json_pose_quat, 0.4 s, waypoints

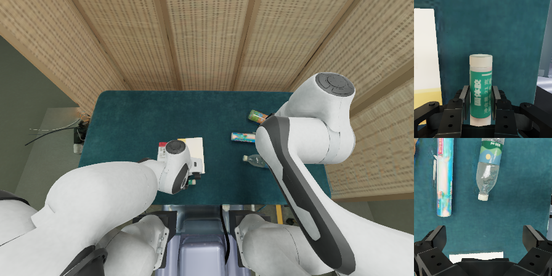R 340 -252 328, 2 2 -100, -100 1 -2, 85. L 226 80 53, -25 -1 -97, -97 -4 25, 24. Camera 132 -15 888, 37 -2 -93, -1 -100 1
{"right": {"position": [0.340, -0.252, 0.328], "rotation": [0.014, -0.703, 0.711, -0.002], "gripper": 0.085}, "left": {"position": [0.226, 0.080, 0.053], "rotation": [0.091, 0.716, -0.687, -0.086], "gripper": 0.024}}

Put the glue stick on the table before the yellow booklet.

{"left": {"position": [0.225, 0.079, 0.036], "rotation": [0.093, 0.709, -0.693, -0.090], "gripper": 0.000}}
